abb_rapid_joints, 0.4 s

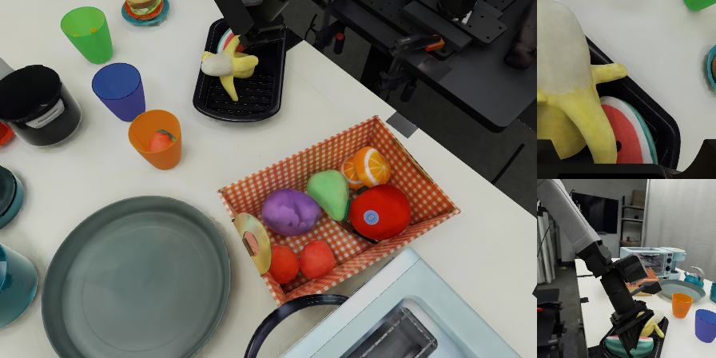R joints -26 110 57 -5 11 -26, 336 -222 26, 39 -41 -83, -13 -91 39, 47. Camera 698 233 556, -31 -34 -89, -75 66 1
MoveAbsJ [-26.0,109.7,57.1,-5.1,11.4,-26.4], vmax, fine, tool0;
g_MoveTo 46.5;

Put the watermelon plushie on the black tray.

MoveAbsJ [-26.0,109.7,57.1,-5.0,11.0,-26.2], vmax, fine, tool0;
g_MoveTo 33.5;
